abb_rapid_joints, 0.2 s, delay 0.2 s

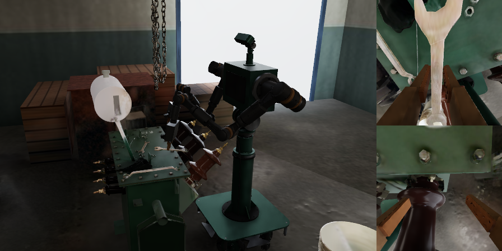R joints 113 -83 72 120 9 -124 -155, 359 -436 43, 28 -1 -96, -4 -100 0, 72. L joints -125 -121 136 -75 2 112 -22, 511 54 92, 19 -2 -98, -49 -87 -8, 14. Camera 986 1678 838, -32 -88 -34, -94 34 0
T_ROB_R: MoveAbsJ [112.8,-83.3,71.6,119.7,9.3,-123.7,-155.0], vmax, fine, tool0;
T_ROB_R: g_MoveTo 72.0;
T_ROB_L: MoveAbsJ [-124.5,-120.7,135.6,-74.8,2.0,111.8,-22.0], vmax, fine, tool0;
T_ROB_L: g_MoveTo 14.3;

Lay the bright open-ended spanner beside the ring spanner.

T_ROB_R: MoveAbsJ [112.9,-83.1,71.9,119.7,9.6,-123.9,-155.2], vmax, fine, tool0;
T_ROB_L: MoveAbsJ [-123.0,-125.1,131.1,-71.2,12.0,114.5,-46.1], vmax, fine, tool0;
T_ROB_L: g_MoveTo 0.0;
